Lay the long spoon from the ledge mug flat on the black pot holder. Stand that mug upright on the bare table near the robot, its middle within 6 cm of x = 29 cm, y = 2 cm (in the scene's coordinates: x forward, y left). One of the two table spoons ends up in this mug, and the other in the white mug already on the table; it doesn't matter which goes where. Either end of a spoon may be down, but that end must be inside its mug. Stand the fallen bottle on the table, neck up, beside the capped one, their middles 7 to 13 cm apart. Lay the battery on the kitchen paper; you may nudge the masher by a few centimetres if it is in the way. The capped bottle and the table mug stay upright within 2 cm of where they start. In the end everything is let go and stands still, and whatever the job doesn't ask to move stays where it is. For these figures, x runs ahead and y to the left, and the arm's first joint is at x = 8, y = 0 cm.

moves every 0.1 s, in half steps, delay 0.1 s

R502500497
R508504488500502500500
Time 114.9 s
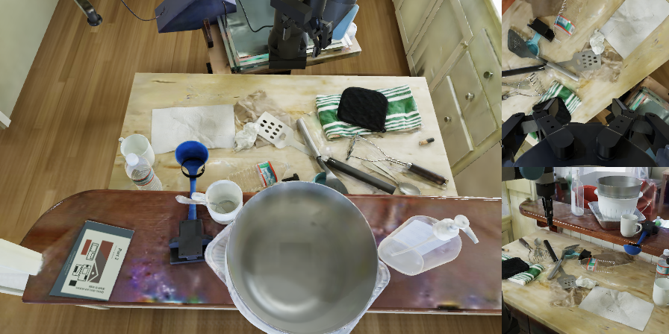C563 R531661413498600497426500567085

R518508473500504500500
R528514459501508498500
R541518446501510498500
R554526435501514498500
R571532427501514498500
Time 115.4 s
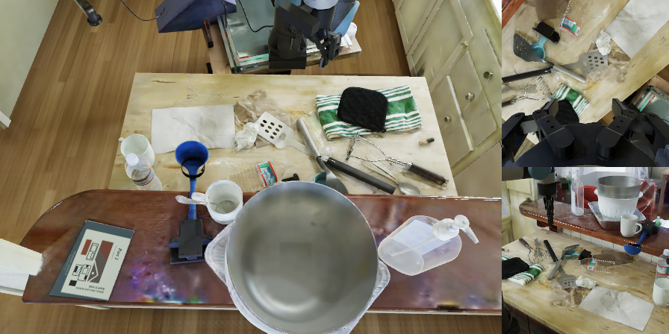C563 R536664405499600497430501571085

R587540421501516498500
R604548421501516498500
R620558422501518498500
R636566427501518498500
R651572437501520498500
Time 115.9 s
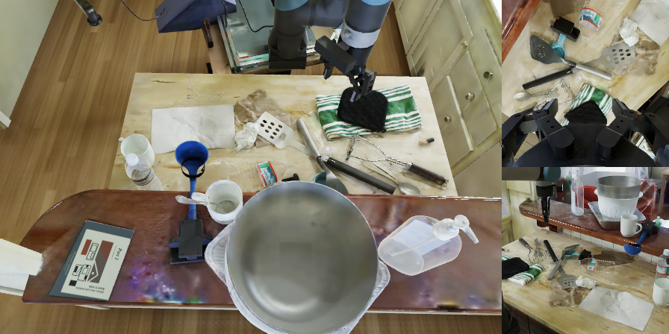C563 R558673387500600498439502579085

R664580449503520499500
R672586464503520499500
R676592479503520499500
R675596495502520501500
R673596508502518501500
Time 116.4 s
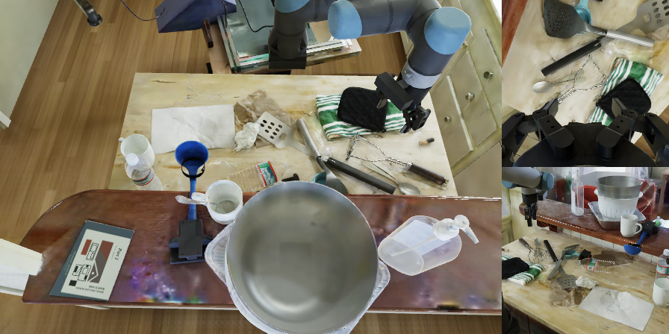C563 R596692378500600499452501588085

R664594521502516501500
R652590532503516499500
R635584540503514499500
R615576541502512501500
R592562538500508500500
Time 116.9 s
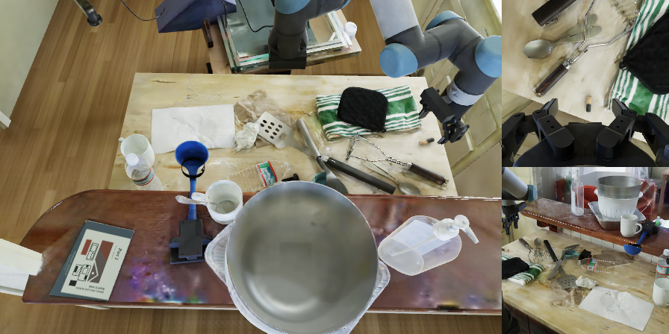C563 R631711383500600500464500593085

R568548531500508500500
R542530521
R517516511
R504508505
R499506502
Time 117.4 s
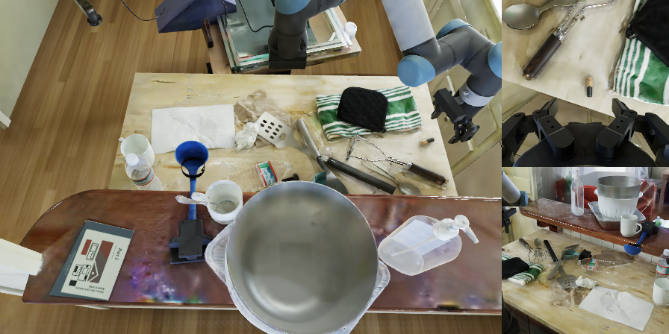C563 R643719388500600499468501595085

R499504502
R499504502
R499504502
R499504502
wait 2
R498510503502500501460
R498516503502500501460
R497524505500500500460
R497526505500500500460
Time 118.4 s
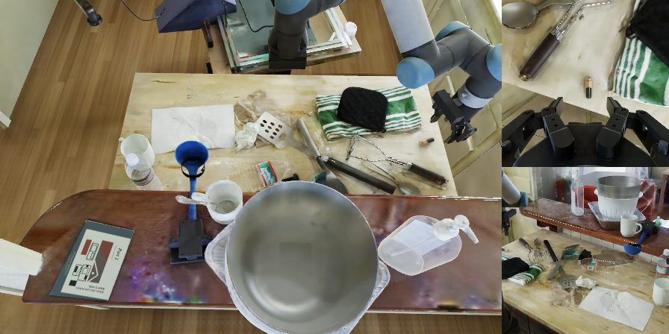C563 R642721388500600500468500595062

R496528507500500500473
R497526505500500500484
R497528505
R497528505
R497528505
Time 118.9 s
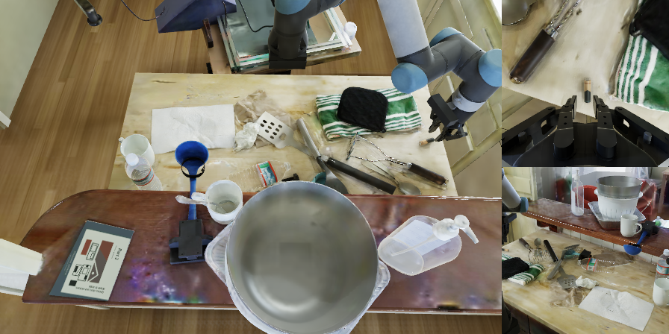C563 R642726389500600500468500595027

R497526505
R497528505
R498528503
R498528503
R499526502
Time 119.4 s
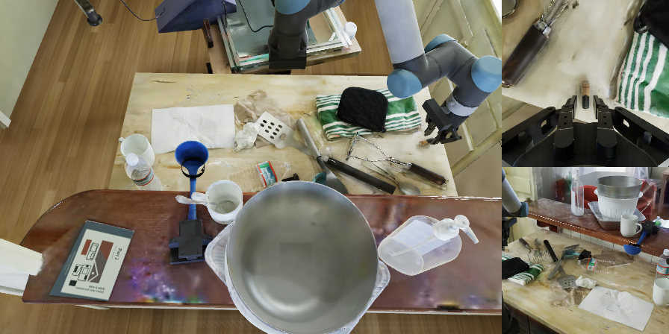C563 R641732390500600500468500595027

R499522502
R499518502
R499510502502500501473
R499506502502500501473
R500502500500500500474
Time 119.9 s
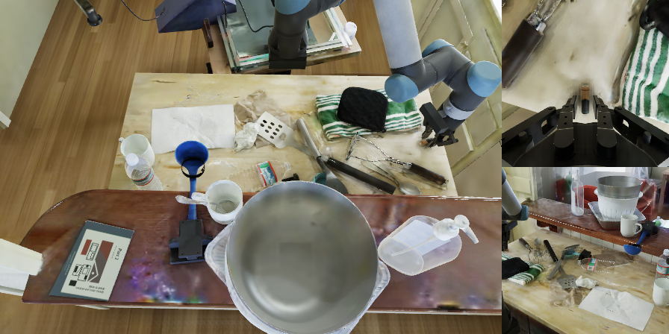C563 R641736390500600500468500595020

R500502500500500500487
R499502502500500500487
R499502502502500501487
hold
hold
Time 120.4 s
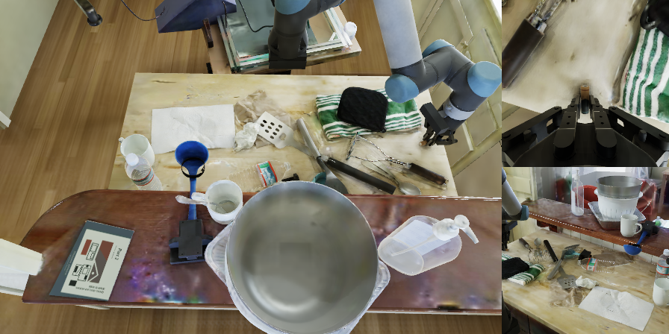C563 R641736390500600500468500595014

hold
hold
R499488502
R499474502
R483440503
R471416504498502499490
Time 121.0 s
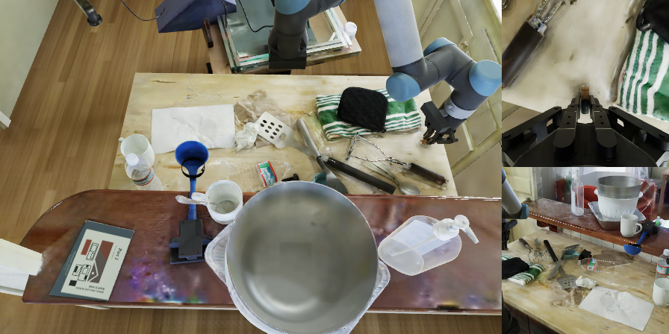C563 R641734391499600501468499595014

R437404508498504499490
R415414512498506499490
R395420516
R394422518498506499490
R394422518498506499490
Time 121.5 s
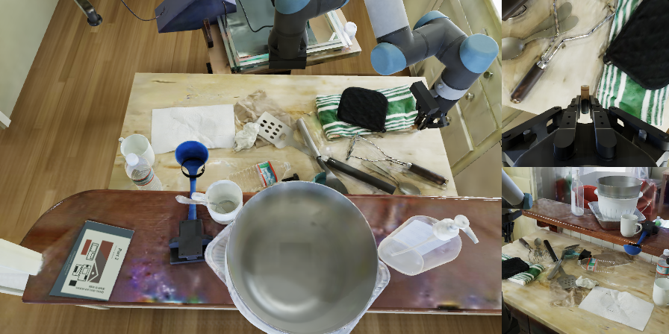C563 R624716393499600501471499596014

R394422518498506499490
R394422518498506499490
R394424518
R401428515500506500490
R406434514
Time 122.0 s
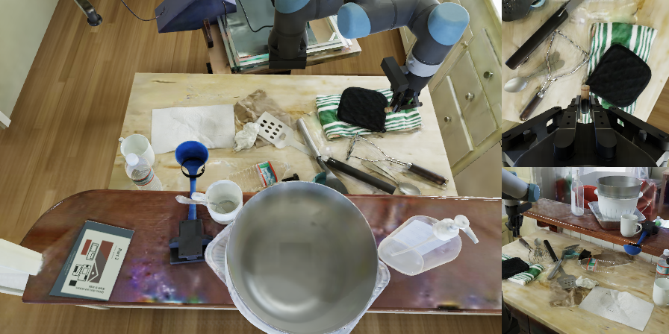C563 R600699397500600500475500597014

R433450510500504500490
R453464509
R481482504
R489490502
hold
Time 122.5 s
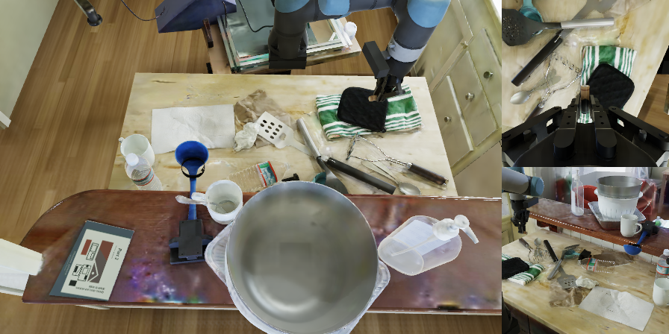C563 R588691399500600501477499597014

hold
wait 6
R492502494
R468510479
R434524458500502500490
R394538438
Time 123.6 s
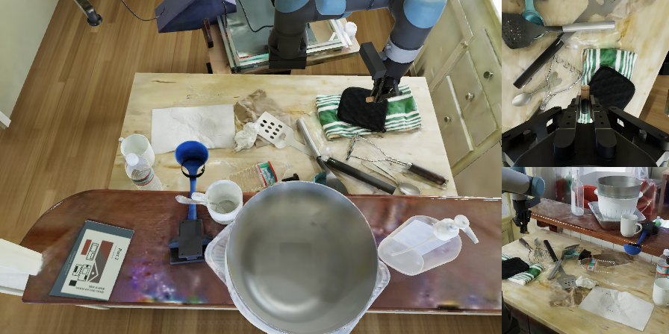C563 R585691397500600500477500597014

R357548430500504500490
R323556429
R295564439500504500490
R272570455
R257572478500504500490
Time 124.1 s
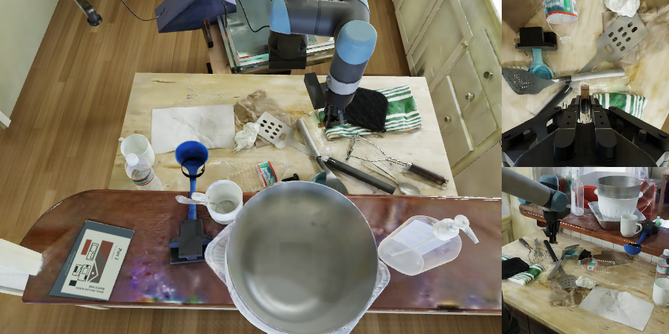C563 R548703383500600500480500598014

R249574504
R251574530500504500490
R263572555501504498490
R284566574
R309560586501504498490
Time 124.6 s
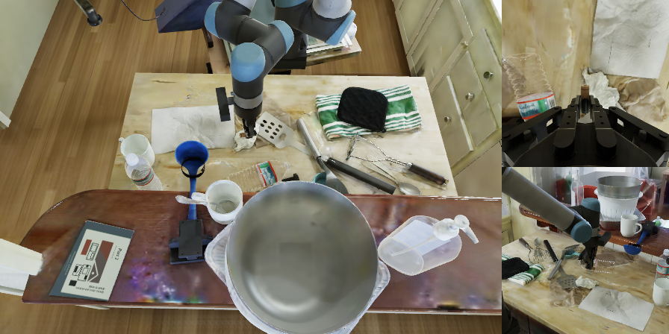C563 R493718387500600500483500598014

R339554589
R372546583
R408536568
R447522544
R478512519
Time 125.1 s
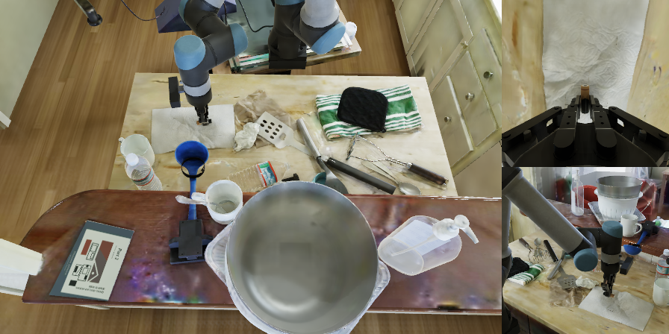C563 R461728405500600500484500599014

R495506504
R500504500
hold
hold
hold
hold
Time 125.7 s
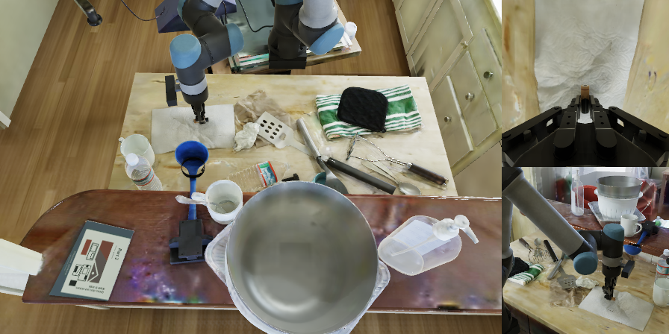C563 R459729407500600500484500599014

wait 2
R500506500
R500512500
R500520500
R500522500
R500522500
R502520501
R502512501500502500521
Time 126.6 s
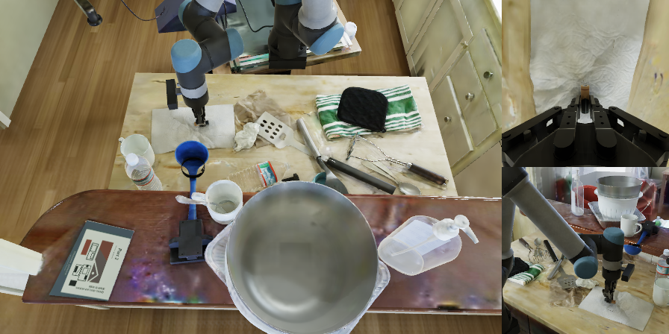C563 R459733406500600500484500599014

R502506501500502500521
R502500501500502500521
R502500501500500500512
R502488501501498503531
R501474498498498506530
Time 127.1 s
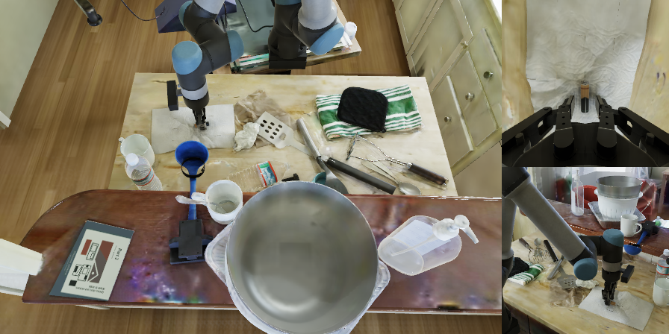C563 R459734406500600500485500599035

R516444494495496514540
R529424488492496519534
R561414478490494525525
R581418470489494527513
R590428467490494525500
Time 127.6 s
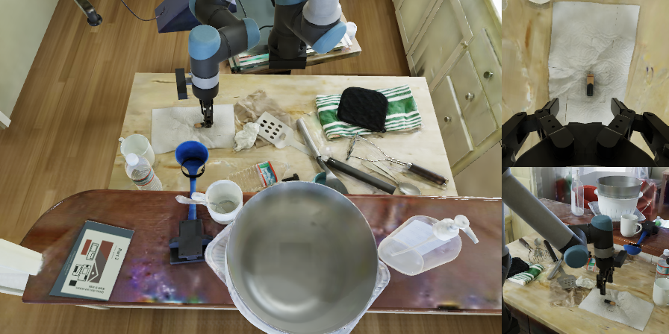C563 R466721404487599495481502598083

R583434469492494523500
R559454480493496517500
R541468486495496511500
R516486494
R508492496
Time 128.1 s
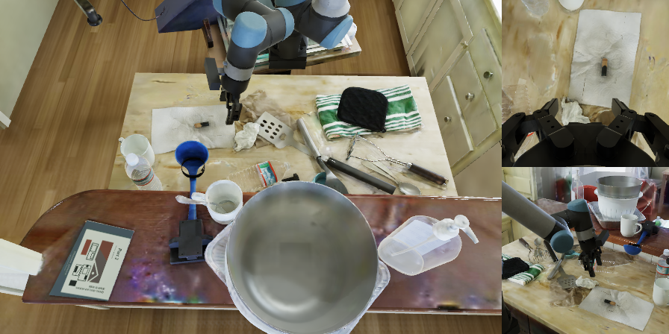C563 R481710399474596489477505597085

hold
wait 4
R504502483499500504500
R519512436500498514500
R546528374498494525500
R583546327492492533500
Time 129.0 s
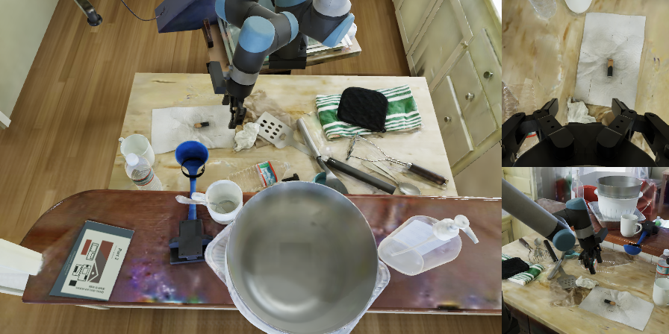C563 R483710392469594488476504597085

R618558317487490534500
R632560343484492530500
R605544397487494520500
R553524454494498508500
R512508489
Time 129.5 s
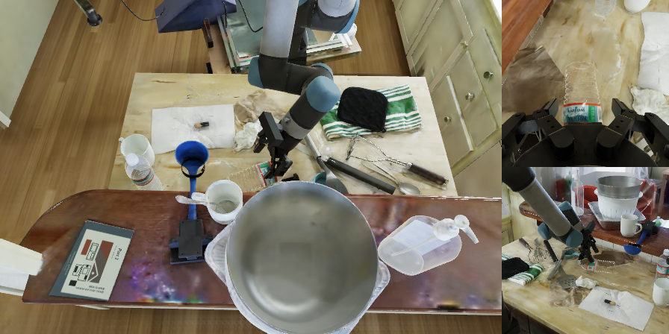C563 R506721359450584478469507595085

R498504499
hold
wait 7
R500502500
R500504500497498501500
R499506502
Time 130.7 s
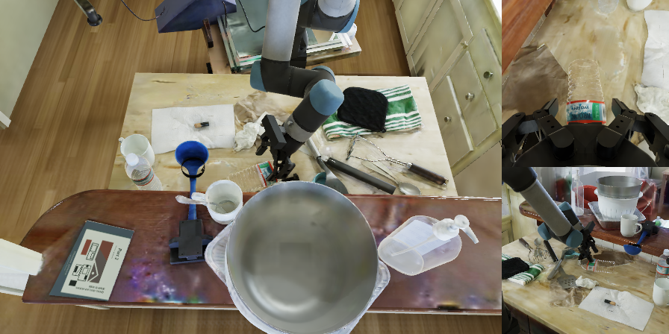C563 R507721358450584477469507595085

R499506502
R501506503
R501508503
R501508503
R501508503498500499500
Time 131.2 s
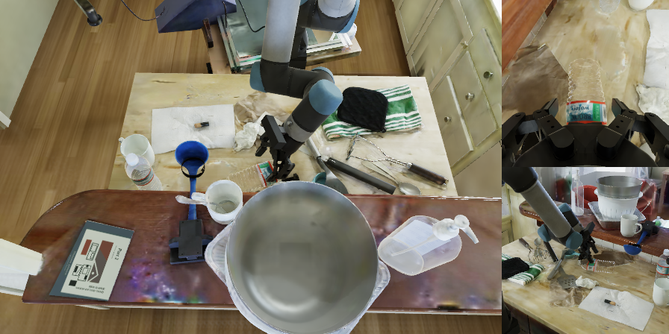C563 R507722358450583476468508594085

R501506503
R499508504
R499508504
R499508504
R501508503500498500500
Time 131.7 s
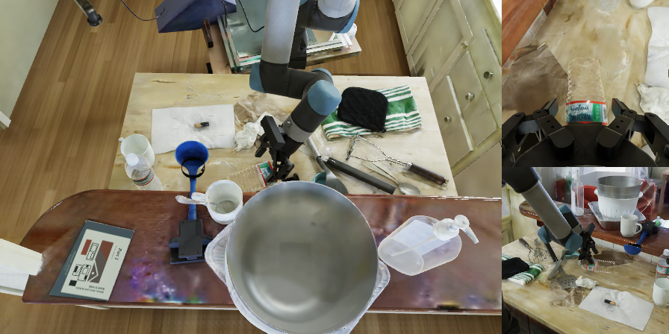C563 R507723358450583475468509594085

R501508503
R499510504
R499508504
R499510504498500499500
R502508504
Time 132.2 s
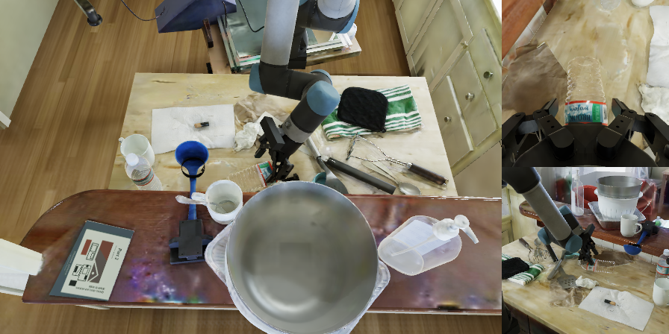C563 R506725358450583474468510594085

R501508506
R499508504
R499508504
R501508503
R501508503
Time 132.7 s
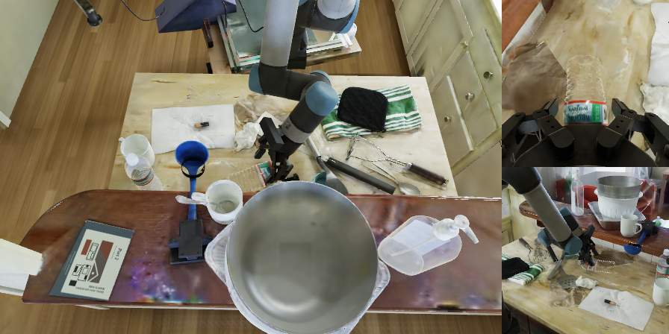C563 R506726358451583474468511594085

R501508503
R501508503
R501508503500498500500
R501508503
R501508503
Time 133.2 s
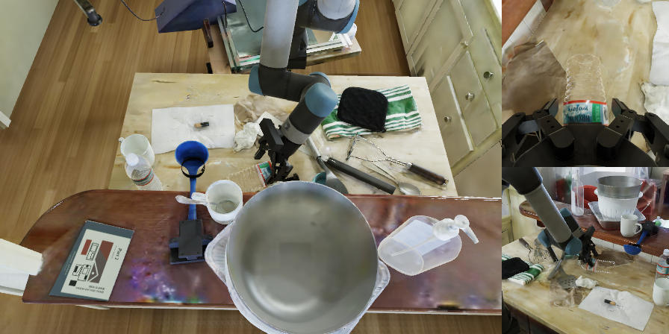C563 R506727358451583473467511594085

R502508504
R501510503
R501508503
R501508503
R501506503
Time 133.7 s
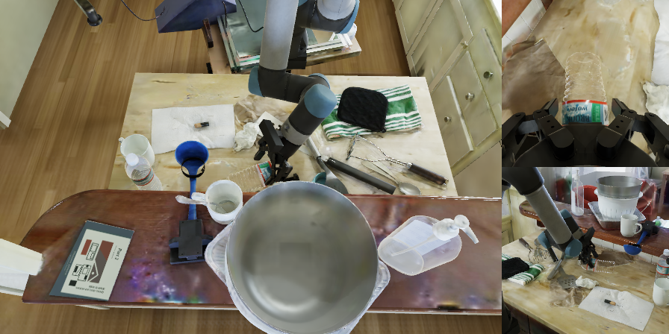C563 R506729358451583473467511594085

R501508503
R501508503
R502508501
R502508501
R502508501
